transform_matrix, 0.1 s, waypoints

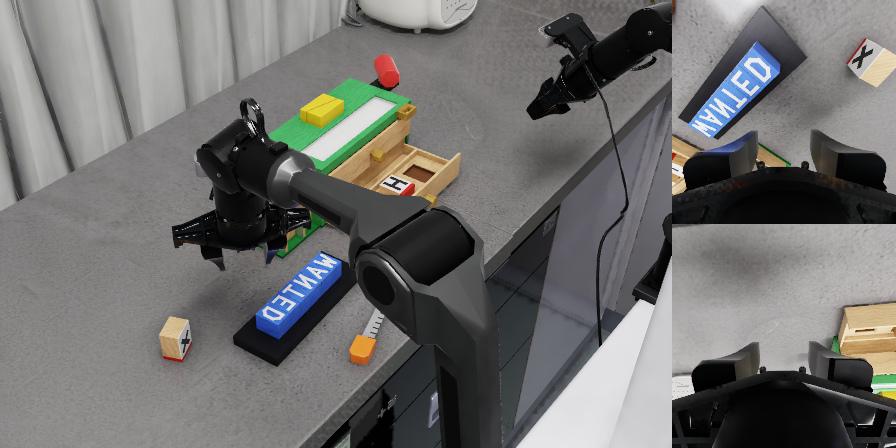R 273 -330 127, 62 -5 -79, 9 100 1, 47. L 406 205 105, 26 -23 -94, 64 77 -1, 51. Camera -188 752 806, 49 -60 -63, -78 -63 0
right matrix: -0.783 0.091 0.616 0.273 0.076 0.996 -0.051 -0.330 -0.618 0.007 -0.786 0.127; gripper: 0.047
left matrix: -0.727 0.637 0.258 0.406 0.595 0.771 -0.226 0.205 -0.343 -0.011 -0.939 0.105; gripper: 0.051

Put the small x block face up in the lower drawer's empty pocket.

right matrix: -0.779 0.094 0.620 0.273 0.078 0.996 -0.053 -0.329 -0.622 0.007 -0.783 0.127
left matrix: -0.676 0.692 0.253 0.410 0.625 0.720 -0.301 0.220 -0.391 -0.045 -0.919 0.102; gripper: 0.052
